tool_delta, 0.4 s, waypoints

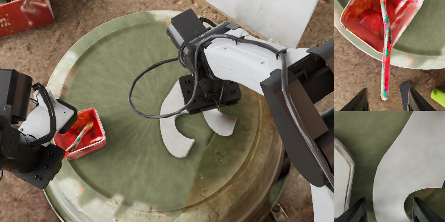R 51 851 322, 0 100 2, 97 -1 22, 45. L -230 746 181, 7 99 12, 88 0 -48, 39. Camera 1043, -3 94 34, 100 4 0

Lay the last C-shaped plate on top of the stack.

R498501501500499500497 L486474434501503500501
